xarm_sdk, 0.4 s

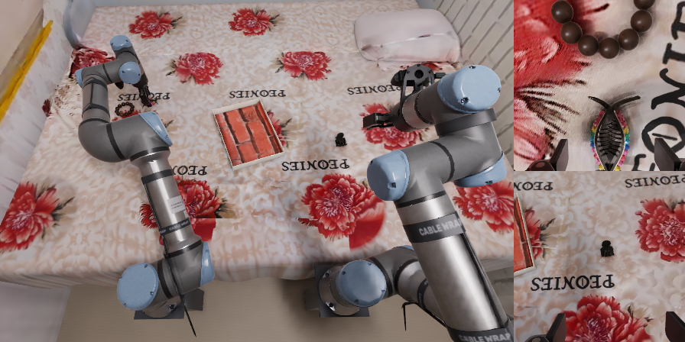R 375 -373 417, 46 -3 -89, -2 -100 2, 88. L 856 497 31, 0 0 -100, 97 25 0, 78. Camera -85 -23 999, 49 0 -87, -1 -100 -1
right.set_servo_cartesian([374.7, -373.1, 416.7, 178.7, -27.6, -0.4])
right.set_gripper_position(850)
left.set_servo_cartesian([855.6, 497.2, 31.0, 180.0, 0.0, 104.7])
left.set_gripper_position(755)

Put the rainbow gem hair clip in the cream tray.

left.set_servo_cartesian([855.3, 498.7, 21.8, 180.0, 0.0, 103.9])
left.set_gripper_position(368)
